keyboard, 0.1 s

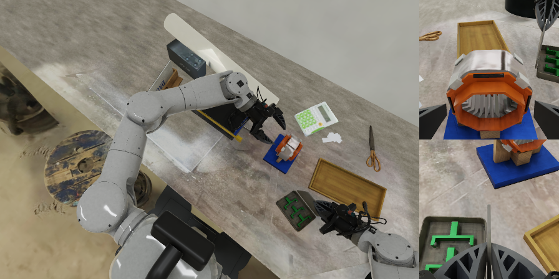R 390 859 61, -39 71 59, 83 0 55, 3. L 260 822 319, 71 47 -53, -60 1 -80, 84. Camera 954, 0 94 34, 100 0 0

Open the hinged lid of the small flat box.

R> d2 w1 k1 j1 x3
